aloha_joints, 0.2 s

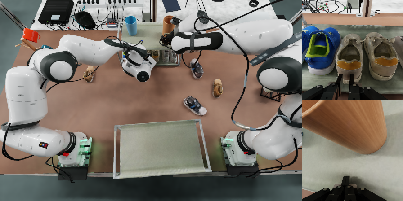R joints 26 30 10 -102 19 163 18, 644 -65 205, 36 44 -83, 7 -89 -44, 0. L joints -17 50 -30 -99 112 133 -124, 617 72 49, 78 -1 -62, -1 -100 0, 16. Camera -50 18 932, 35 1 -94, -1 -100 -1
[-0.301, 0.875, -0.532, -1.720, 1.947, 2.318, -2.164, 0.18, 0.455, 0.515, 0.174, -1.774, 0.337, 2.849, 0.314, 0.00]

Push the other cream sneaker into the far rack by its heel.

[-0.308, 0.939, -0.523, -1.641, 1.951, 2.334, -2.139, 0.18, 0.450, 0.535, 0.183, -1.772, 0.342, 2.842, 0.302, 0.00]
